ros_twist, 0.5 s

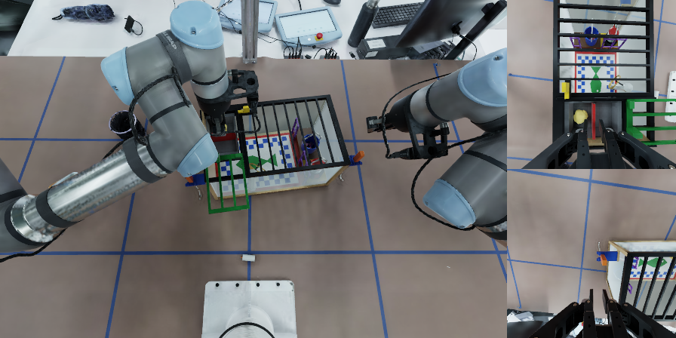R 504 -342 253, 30 4 -95, -12 99 0, 22. L 522 70 226, 0 0 -100, -99 -12 0, 26. Camera 186 -8 796, 35 -2 -94, -1 -100 1

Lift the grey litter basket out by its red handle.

right_twist: {linear: {x: 0.000, y: 0.000, z: 0.000}, angular: {x: 0.00, y: 0.00, z: 0.00}}
right_gripper: {position: 0.022}
left_twist: {linear: {x: -0.001, y: 0.001, z: -0.011}, angular: {x: 0.00, y: 0.00, z: 0.00}}
left_gripper: {position: 0.026}
